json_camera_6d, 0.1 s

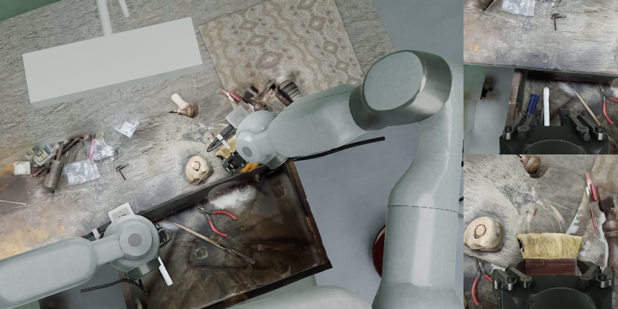R 31 -3 1360, -10 10 99, 72 -68 14, 89. L -185 187 1251, -9 11 99, 88 -47 13, 28. Camera 1330, 0 -25 -97
{"right": {"position": [0.031, -0.003, 1.360], "rotation": [-0.685, -0.728, 0.011, 0.722, -0.677, 0.142], "gripper": 0.089}, "left": {"position": [-0.185, 0.187, 1.251], "rotation": [-0.475, -0.878, 0.057, 0.876, -0.465, 0.127], "gripper": 0.028}}

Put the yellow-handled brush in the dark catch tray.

{"right": {"position": [0.033, 0.000, 1.364], "rotation": [-0.684, -0.729, 0.014, 0.723, -0.676, 0.144], "gripper": 0.089}, "left": {"position": [-0.185, 0.187, 1.251], "rotation": [-0.474, -0.879, 0.056, 0.876, -0.464, 0.128], "gripper": 0.028}}
